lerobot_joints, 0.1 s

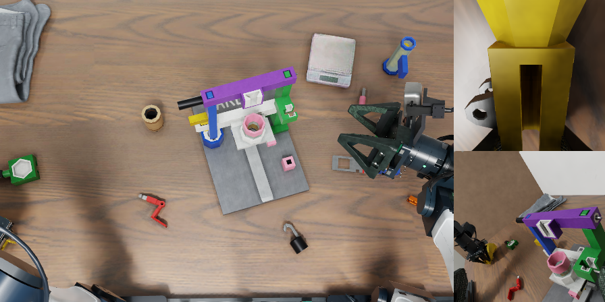R joints -16 69 30 30 -80 24, 290 -161 273, 44 90 -2, 76 -38 -53, 91. L joints 59 96 49 -38 -1 -4, 137 493 29, 3 8 -100, 90 -43 -1, 30. Camera 22 38 925, 33 0 -95, 0 -100 0
{"right_j1.pos": -15.6, "right_j2.pos": 68.5, "right_j3.pos": 30.2, "right_j4.pos": 30.4, "right_j5.pos": -80.1, "right_j6.pos": 24.2, "right_grip.pos": 100, "left_j1.pos": 59.0, "left_j2.pos": 96.2, "left_j3.pos": 49.0, "left_j4.pos": -38.3, "left_j5.pos": -0.6, "left_j6.pos": -4.4, "left_grip.pos": 33}

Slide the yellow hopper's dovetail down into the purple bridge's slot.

{"right_j1.pos": -15.6, "right_j2.pos": 68.5, "right_j3.pos": 30.2, "right_j4.pos": 30.4, "right_j5.pos": -80.1, "right_j6.pos": 24.2, "right_grip.pos": 100, "left_j1.pos": 55.3, "left_j2.pos": 88.8, "left_j3.pos": 49.7, "left_j4.pos": -44.2, "left_j5.pos": -2.4, "left_j6.pos": -4.2, "left_grip.pos": 0}
